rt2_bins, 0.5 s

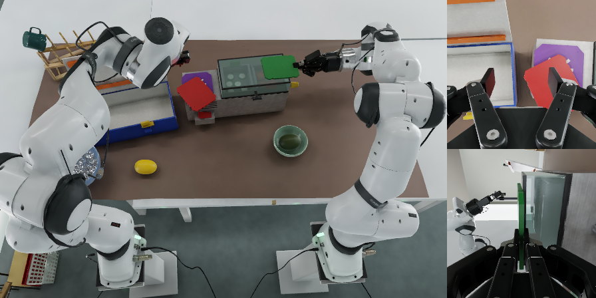R 601 -272 198, -12 99 0, 0 0 -100, 7. L 523 195 303, 46 9 -88, 17 -99 -1, 66. Camera -230 27 1163, 44 -1 -90, -2 -100 0

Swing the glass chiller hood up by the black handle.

0 128 128 129 128 128 128 255 116 87 120 129 124 126 62
